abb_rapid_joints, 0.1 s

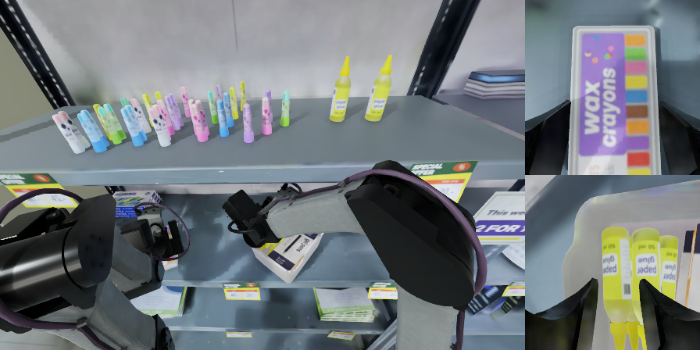R joints 52 106 65 -18 56 77, 350 19 79, 83 -29 -48, -48 -81 -33, 38. L joints 27 89 12 51 4 1, 304 368 20, 84 34 -43, 38 -93 1, 74. Camera -84 10 557, 82 7 -57, 6 -100 -3
T_ROB_R: MoveAbsJ [52.0,106.4,64.9,-18.0,56.0,76.9], vmax, fine, tool0;
T_ROB_R: g_MoveTo 37.8;
T_ROB_L: MoveAbsJ [26.5,88.7,12.0,51.2,4.2,1.4], vmax, fine, tool0;
T_ROB_L: g_MoveTo 74.4;

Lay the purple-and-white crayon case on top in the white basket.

T_ROB_R: MoveAbsJ [53.6,103.9,65.9,-24.3,59.8,79.2], vmax, fine, tool0;
T_ROB_R: g_MoveTo 37.4;
T_ROB_L: MoveAbsJ [25.8,79.5,12.0,38.6,4.2,1.2], vmax, fine, tool0;
T_ROB_L: g_MoveTo 61.1;
